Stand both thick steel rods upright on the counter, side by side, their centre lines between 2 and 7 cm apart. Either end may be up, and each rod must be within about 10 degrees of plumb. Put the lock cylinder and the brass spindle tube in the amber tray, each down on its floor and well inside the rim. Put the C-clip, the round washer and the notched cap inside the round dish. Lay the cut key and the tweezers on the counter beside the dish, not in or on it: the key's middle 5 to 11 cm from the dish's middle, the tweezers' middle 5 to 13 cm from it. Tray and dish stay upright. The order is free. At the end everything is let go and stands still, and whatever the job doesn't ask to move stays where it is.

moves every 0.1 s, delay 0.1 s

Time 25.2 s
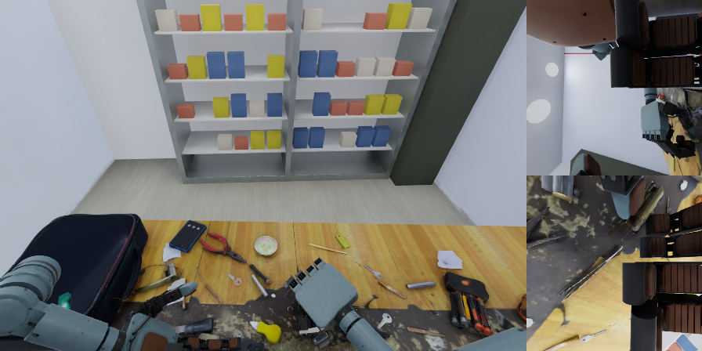C538 R528657327524596514517510402015e616608284 L475621300576439522565566461146e356594275 E500537

R499496501
R500500500
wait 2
R511495500500502500500
R522491499500504500500
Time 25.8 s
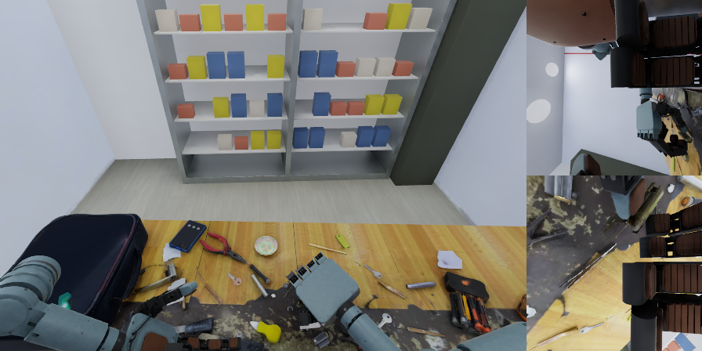C538 R530655327524596514516510402015e619606284 L475621300576439523565566461146e356594275 E500537

R541489497500507500500
R556489496500510500500
R561494496500511500500
R560499495500510499500
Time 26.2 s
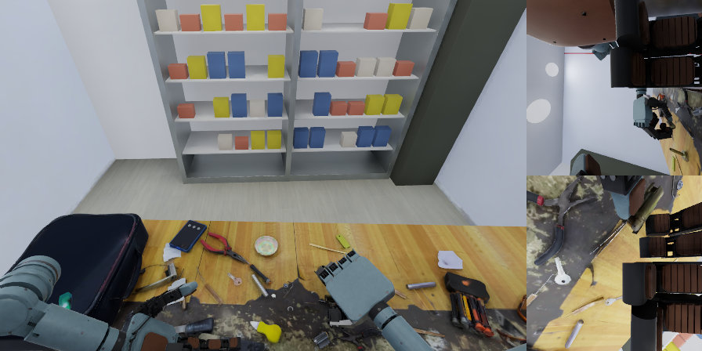C538 R551651326525596511503511401015e632604278 L475621300576439522564566461146e356594275 E500537

R562501495500511499500
R564501496500512500500
R563502495499511500500
R565502495499511499500
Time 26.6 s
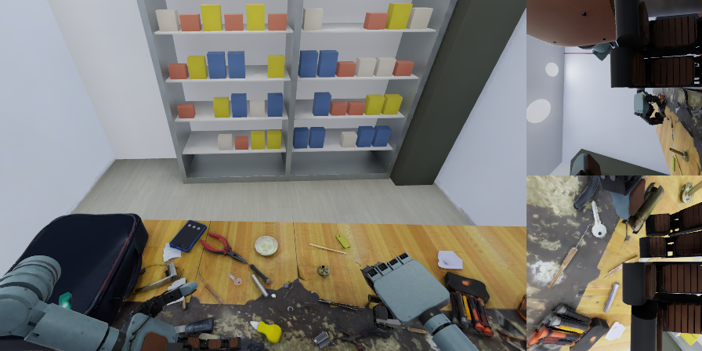C538 R577651324526596506486510401015e647599266 L475621300576439522564566461146e356594275 E500537

R563500495500511499500e530481464
R562500495500511499500e526480465
R563502495500511499500
R564501495500511499500
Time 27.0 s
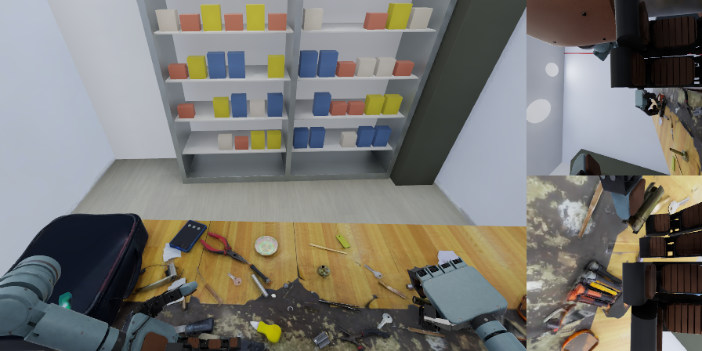C538 R603651322526597502470510405015e659590253 L475621300576439522564566461146e356594275 E500537

R565500495499511498500
R563500496499511499500
R563500496500511499500
R560500495500510499500
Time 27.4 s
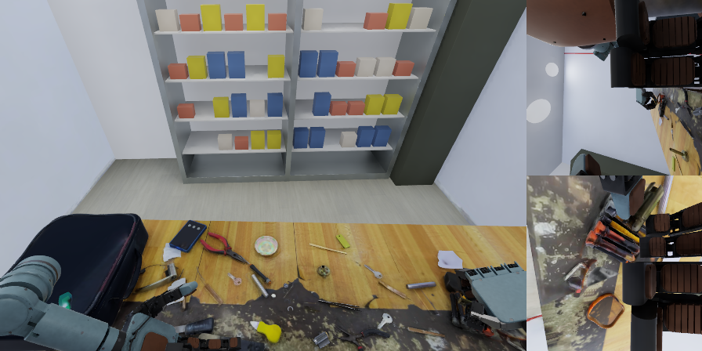C538 R630651321526597497455509411015e665579244 L475621300576439522564566461146e356594275 E500537

R561500495500511499500
R563500495500511498500
R563504496500511499500
R562509496500511499500
